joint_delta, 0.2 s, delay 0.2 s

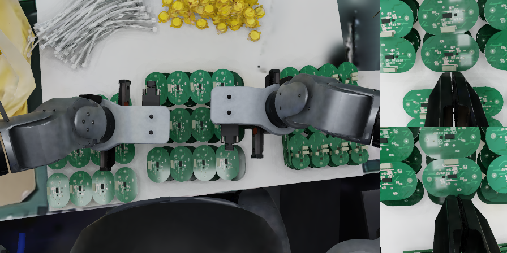R joints -64 -64 78 -25 47 44 22, 207 -83 30, 3 40 -92, 100 -9 0, 0. L joints -69 63 -85 -30 -38 43 -22, 206 61 27, 7 -41 -91, -99 7 -11, 0. Camera 100 -2 726, 15 -1 -99, -6 -100 0

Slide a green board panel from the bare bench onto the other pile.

R513478512516470452528500 L489454508516494518509500
